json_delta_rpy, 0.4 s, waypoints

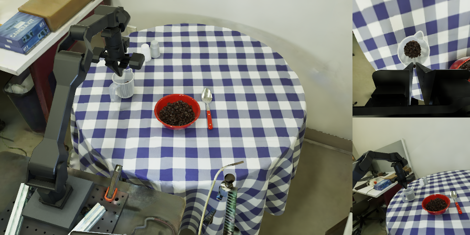R 500 30 120, 4 1 -100, 6 -100 -1, 4. Camera -320 -432 903, 64 19 -74, 28 -96 -1

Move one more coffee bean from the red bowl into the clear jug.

{"arm": {"position": {"x": 25.6, "y": 1.1, "z": -39.7}, "rotation": {"roll": 0.3, "pitch": -3.7, "yaw": 0.0}, "grip": 0.00}}
